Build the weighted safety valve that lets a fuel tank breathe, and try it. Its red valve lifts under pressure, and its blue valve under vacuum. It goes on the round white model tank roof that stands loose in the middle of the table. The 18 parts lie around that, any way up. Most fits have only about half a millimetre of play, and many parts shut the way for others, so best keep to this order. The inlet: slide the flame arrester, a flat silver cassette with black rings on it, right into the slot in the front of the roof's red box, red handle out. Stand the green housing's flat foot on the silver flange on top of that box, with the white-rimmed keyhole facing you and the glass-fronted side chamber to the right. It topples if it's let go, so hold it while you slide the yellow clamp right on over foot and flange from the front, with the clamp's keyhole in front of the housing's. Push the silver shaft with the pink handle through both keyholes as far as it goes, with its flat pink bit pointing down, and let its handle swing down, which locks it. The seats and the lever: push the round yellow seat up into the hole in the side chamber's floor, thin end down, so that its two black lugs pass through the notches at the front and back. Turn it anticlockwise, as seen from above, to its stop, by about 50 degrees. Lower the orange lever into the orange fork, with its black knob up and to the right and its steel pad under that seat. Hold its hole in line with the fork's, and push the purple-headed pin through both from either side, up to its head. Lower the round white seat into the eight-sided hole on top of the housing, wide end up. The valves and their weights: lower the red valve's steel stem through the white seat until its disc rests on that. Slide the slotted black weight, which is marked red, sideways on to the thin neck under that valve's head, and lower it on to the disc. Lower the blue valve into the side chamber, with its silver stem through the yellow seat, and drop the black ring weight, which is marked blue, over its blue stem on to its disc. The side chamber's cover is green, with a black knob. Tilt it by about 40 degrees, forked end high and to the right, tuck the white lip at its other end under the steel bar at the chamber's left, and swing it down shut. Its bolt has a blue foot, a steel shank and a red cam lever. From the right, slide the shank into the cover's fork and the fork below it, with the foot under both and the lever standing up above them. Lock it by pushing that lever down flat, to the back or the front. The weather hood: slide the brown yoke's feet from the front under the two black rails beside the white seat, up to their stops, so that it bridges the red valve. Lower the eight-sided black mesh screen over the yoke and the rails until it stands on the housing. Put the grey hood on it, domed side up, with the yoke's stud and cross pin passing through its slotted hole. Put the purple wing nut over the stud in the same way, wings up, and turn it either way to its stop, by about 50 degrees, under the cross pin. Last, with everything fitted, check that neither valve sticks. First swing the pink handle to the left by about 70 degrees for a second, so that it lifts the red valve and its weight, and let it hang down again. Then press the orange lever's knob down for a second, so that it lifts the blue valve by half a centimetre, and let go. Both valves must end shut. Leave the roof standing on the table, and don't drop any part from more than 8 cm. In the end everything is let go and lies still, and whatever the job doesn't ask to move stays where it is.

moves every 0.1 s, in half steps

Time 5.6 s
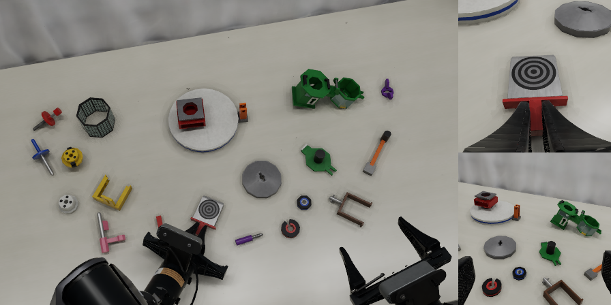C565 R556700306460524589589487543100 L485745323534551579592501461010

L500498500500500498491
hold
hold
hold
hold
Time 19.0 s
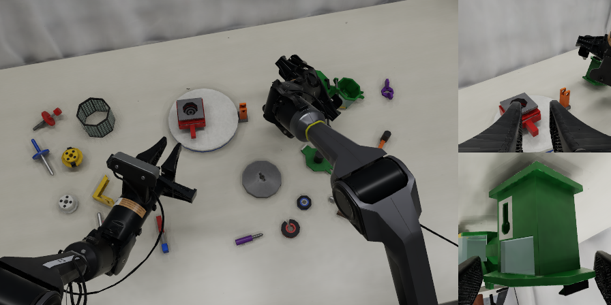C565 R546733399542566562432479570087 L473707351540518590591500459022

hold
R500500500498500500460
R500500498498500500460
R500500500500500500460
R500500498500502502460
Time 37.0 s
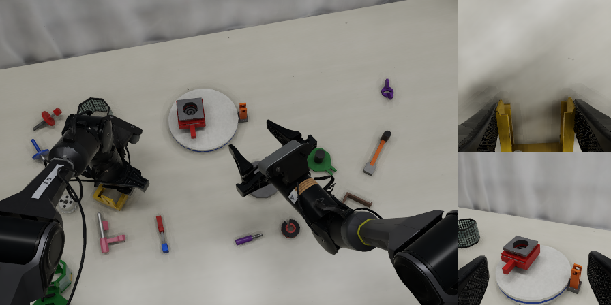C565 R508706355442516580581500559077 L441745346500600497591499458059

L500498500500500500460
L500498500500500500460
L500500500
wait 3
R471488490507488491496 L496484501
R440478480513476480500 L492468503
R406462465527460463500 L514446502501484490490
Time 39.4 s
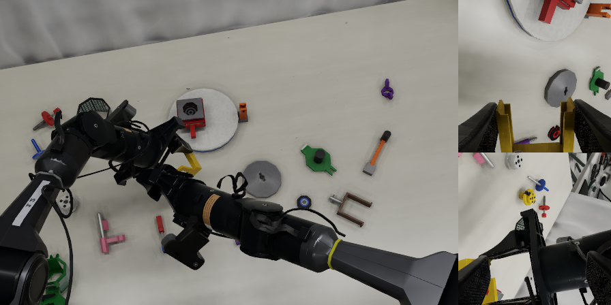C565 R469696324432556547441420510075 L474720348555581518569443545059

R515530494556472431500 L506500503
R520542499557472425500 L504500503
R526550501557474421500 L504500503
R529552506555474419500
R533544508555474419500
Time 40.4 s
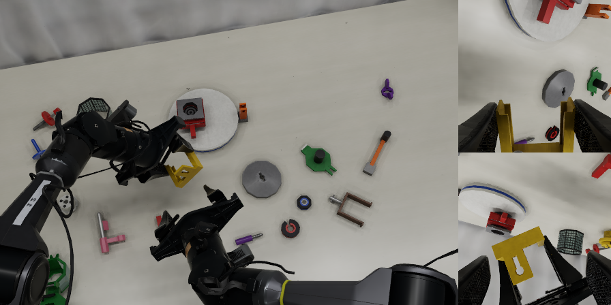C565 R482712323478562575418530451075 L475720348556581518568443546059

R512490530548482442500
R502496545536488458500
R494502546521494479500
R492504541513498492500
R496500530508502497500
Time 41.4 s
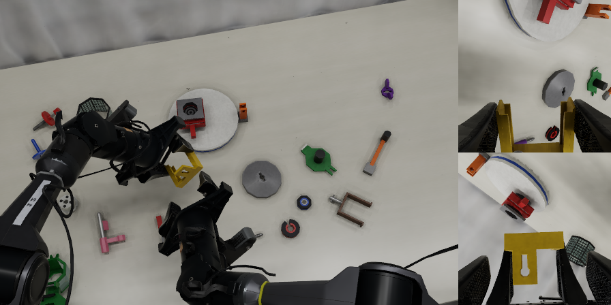C565 R482713329484552584433557453075 L475720348556581518568443546059

R499494510
R501496508
R503498504
hold
hold
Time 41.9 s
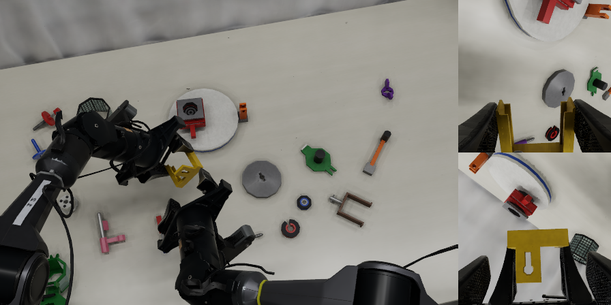C565 R482712331485550585432557454075 L475720348556581518568443546059

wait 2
R496508512
R495516526500502500500
R492518531
R488520531
R486518528
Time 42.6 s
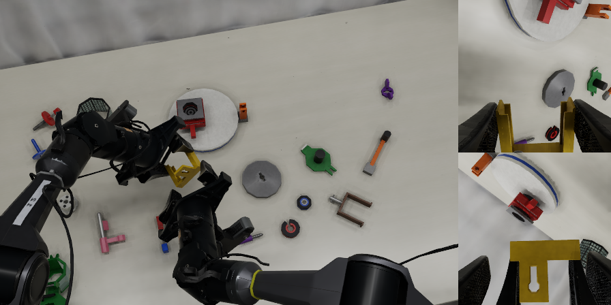C565 R482715336488549586432558457075 L475720348556581518568443546059

R484520526
R485516520
R486512512
R489508505
R490504501
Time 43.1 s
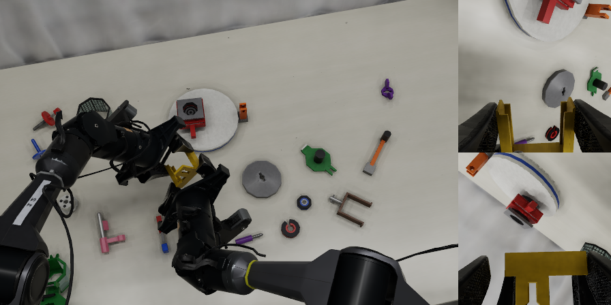C565 R481717340487549586432558456075 L475720348556581518568443546059

R490504497
R490504497
R490504497
R490504497
R492502497
R494500497
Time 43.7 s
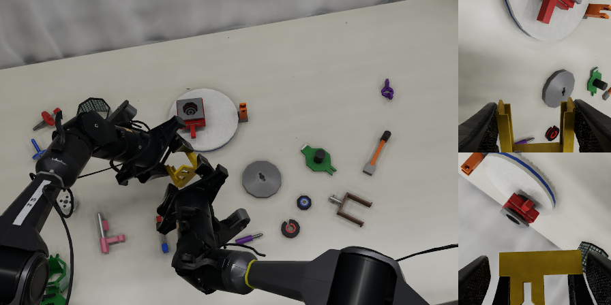C565 R480718340486550585432557455075 L475720348556581518568443546059

hold
hold
hold
hold
R500500500500500500460
R500502500500500500460
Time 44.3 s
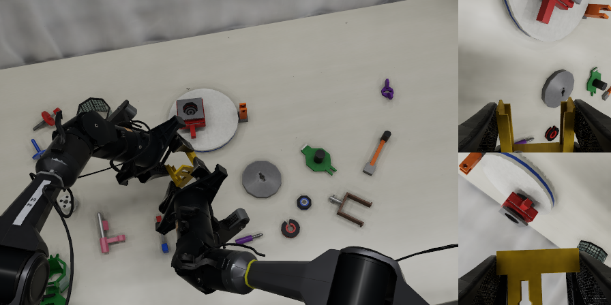C565 R480718340485550585432557455060 L475720349556581518568443546059

R500502500500500500460
R500500500500500500460
R500500500500500500460
hold
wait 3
L500502500500500500527
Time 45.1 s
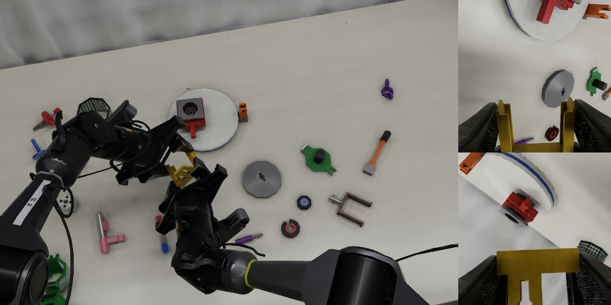C565 R480718340485550585432557455060 L475720349556581518568443546062

L500500500500500500527
L500502500500500500521
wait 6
L492492499
L486482500
L488484500
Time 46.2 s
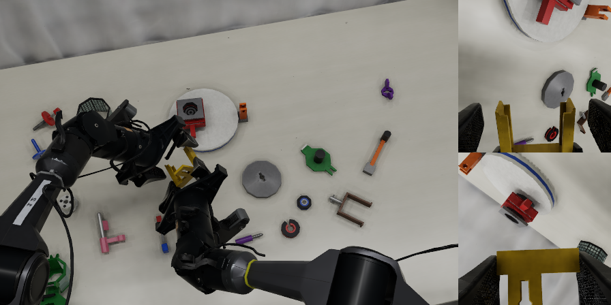C565 R480718340485550585432557455060 L474720349556581519568442546084

L492488499
R502506486493500505490 L482478496500498500500
R503510474487500510490 L473466492
R510524457470506526490 L468470453489498509500
R518532444458512539490 L469480417479500517500
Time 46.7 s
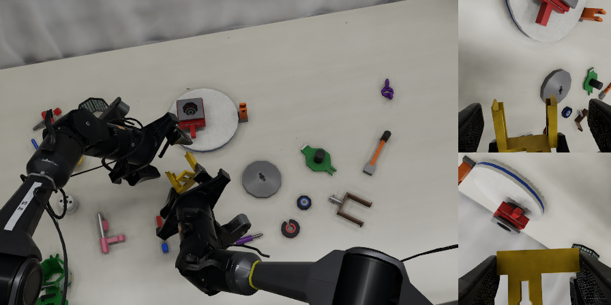C565 R481721336483557580428548450060 L471716347555582518568444548084

R523542436447522551490 L465498386472498527500
R525550435438530558490 L460510374469496532500
R524548443435538560490 L457516371469492536500
R521540446435542560490 L450516374471490538500
R517528452442542557490 L440516379476488541500
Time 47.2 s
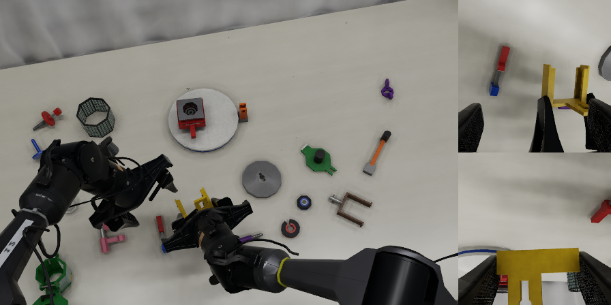C565 R485730324472577558409497460060 L464718323535594503575470559084

R512518457446540553490 L431514382478488541500
R507510461451540552490 L424512389482486544500
R503506464451542552490 L419510394486486545500
R500498468451544552490 L405508394491482549500
R500492472453544552490 L391508393495480554500
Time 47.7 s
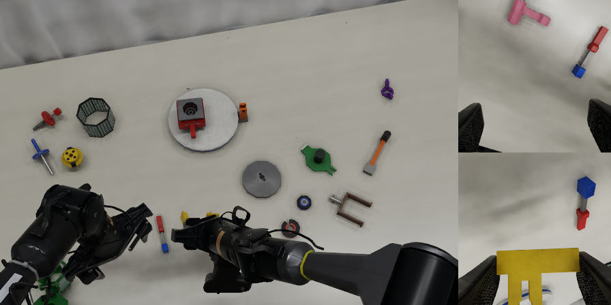C565 R486733317460582541409459494060 L449720300507600496573497568084

R499486476455544552490 L379506397500478559500
R497482477455544552490 L372502404506478561500
R496474483455546552490 L383500424511480554500
R498468488452548554490 L395498441514482548500
R499458496452552560490 L422500461510488534500
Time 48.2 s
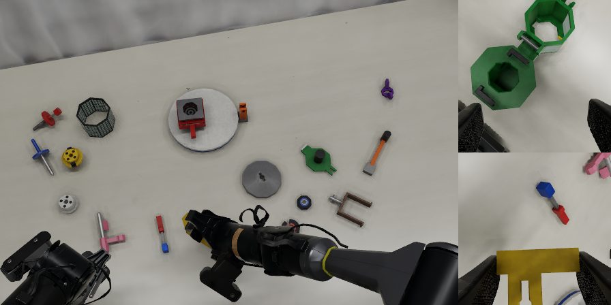C565 R486729314444577532432436535060 L429721284473596500562517577084

R500452500449556566490 L445504474507490525500
R505444511449560568490 L466502485502494514500
R508440519450560570490 L477500491501496510500
R514434528452560572490 L484496496501498506500
R522430535454560573490 L486496496501498506500
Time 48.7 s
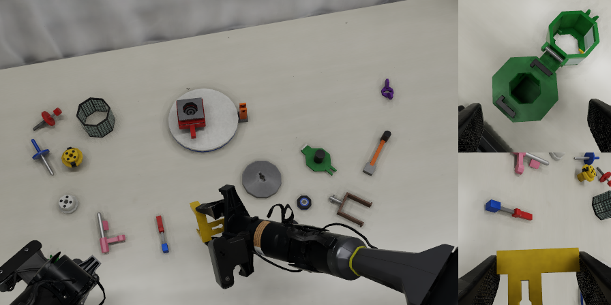C565 R487720318428559535484436575060 L425721282467595501559520578084

R530426544458560575490 L486496496
R539424552460562575490 L486496496
R553424560463562578490 L488496496
R564424567465562578490 L493498495
R580430577472564577490 L495500495
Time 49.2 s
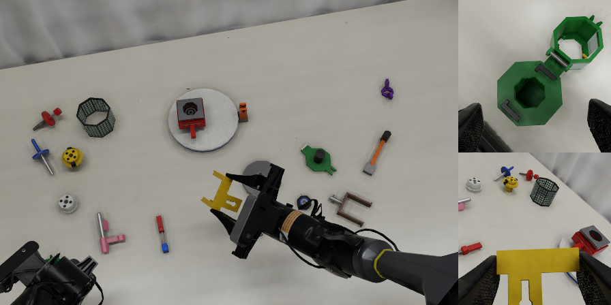C565 R497708329424535555545466583060 L423721281465594501558521579084

R592436585474564575490 L498500498
R590452581482556562490
R581466571487548551490
R562480551493534533490
R546492536495524524490
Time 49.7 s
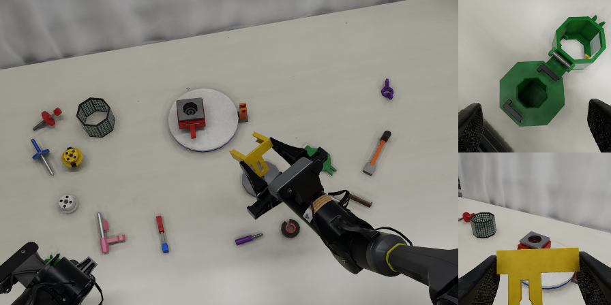C565 R512700344438518576577495564060 L423721281465594501557521579084

R528498520496514514490
R517498508497508508490
R510498503499506504490
R508500501499504504490
R508500501
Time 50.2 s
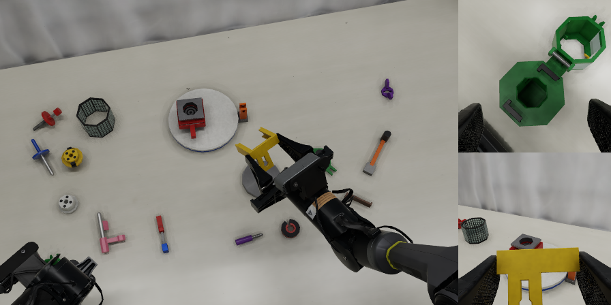C565 R514700346440517578579499561060 L423721281465594501558521579084

R506498501
R506498501
R504498501
hold
hold
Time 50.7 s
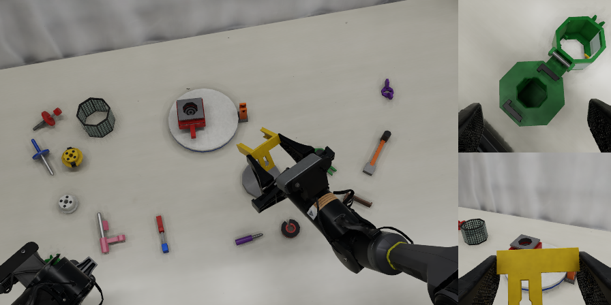C565 R514700346441516579580500560060 L423721281465594501558521579084

hold
hold
L493516495
L485534492498496500500
L483544494
L484544498
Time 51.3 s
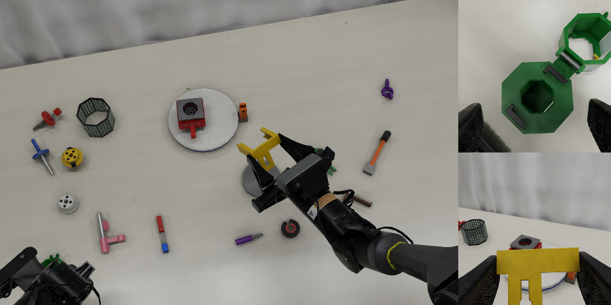C565 R514700346441516579580500560060 L421725280465594499557522579084

L486542502
L486542502
L490534503
L494526503502502498500
L496516501
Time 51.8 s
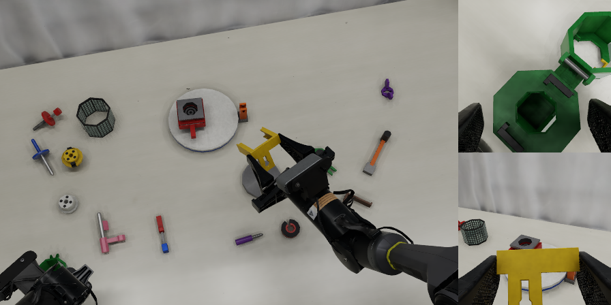C565 R514700346441516579580500560060 L419731280465594500557521579084

L498510502
L498508500
L498506500
L498506500
L498506498
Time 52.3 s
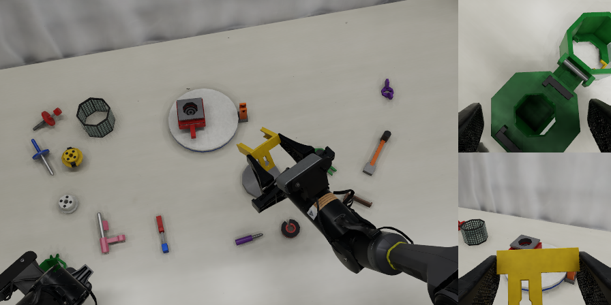C565 R514700346441516579580500560060 L419731280465594501558520579084

L498506498
L498504498
hold
hold
hold
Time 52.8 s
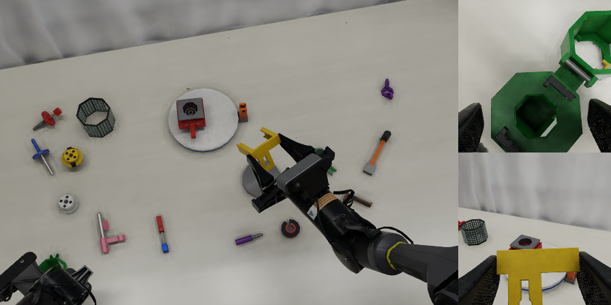C565 R514700346441516579580500560060 L419732280466594501557521579084

L500500500498500500460
L500500500498500500460
L500500500500500500460
L500500500500500500460
L502498500500500500460
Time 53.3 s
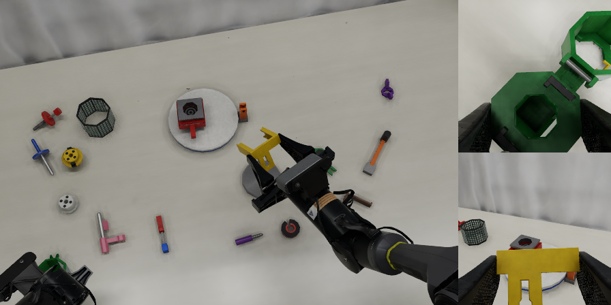C565 R514700346441516579580500560060 L419732280465594500557521579067

L502498500500500500460
L500500500
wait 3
R508486483 L502486500
R517472464500498498490 L504472503500502498490
R529466449 L513452520499508496490
R536470442 L525436538497514492490
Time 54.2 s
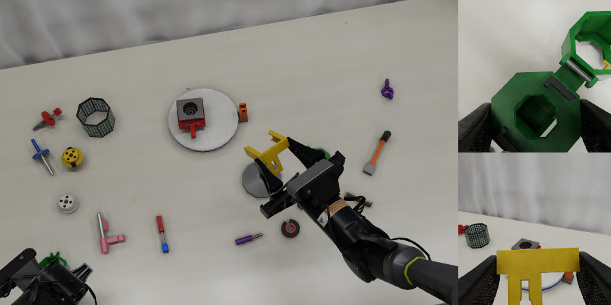C565 R518695341441515579580500560060 L420728282466594500559522577067

R530484454496500497490 L547438573498524486490
R523494465 L562444597498532482490
R511500481 L572454613498540482490
R503502490 L573460619498542482490
R499504494 L573466619500544482490
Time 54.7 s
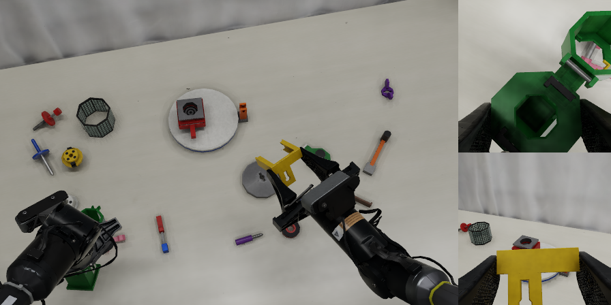C565 R522692336441515579580500559060 L433719303477597505579515560067

R499504496 L573466621502546482490
R499504496 L573468621504548482490
R499504496 L572468623507548481490
R499504496 L572468623509550481490
L574468625510552483490
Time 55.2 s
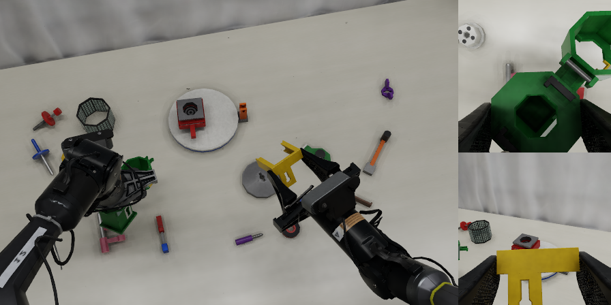C565 R522693335441516579580500559060 L448715329492599512595504530067

L576468627514554484490
L576470627516556484490
L574470627520558485490
L573470629524560483490
L575470629530564486490
